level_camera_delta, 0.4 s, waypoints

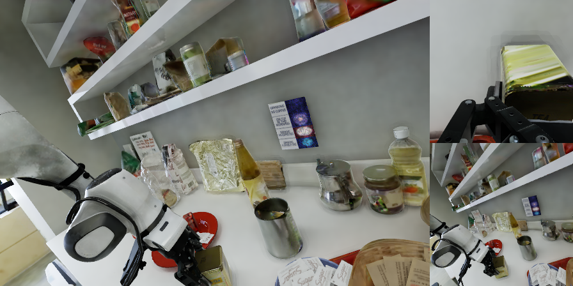R -189 412 427, 25 96 12, -2 -12 99, 70. Camera 477, -10 25 96, 93 37 0

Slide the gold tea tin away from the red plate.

R513509504501501497460
